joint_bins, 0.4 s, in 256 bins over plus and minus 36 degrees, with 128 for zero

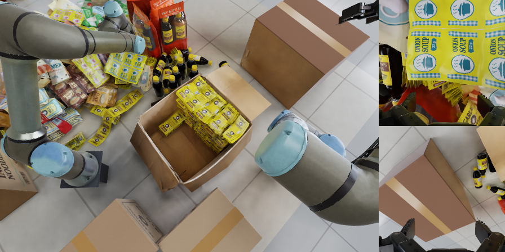R joints 46 -127 111 -96 -69 -41, 379 -537 619, 49 2 -87, -2 100 1, 88. L joints 65 -47 91 -147 -89 -6, 711 303 161, 20 -7 -98, 32 95 0, 88. Camera -163 5 1120, 36 -1 -93, -3 -100 -1

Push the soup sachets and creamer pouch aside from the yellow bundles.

128 128 128 128 128 128 255 128 137 125 122 128 128 195
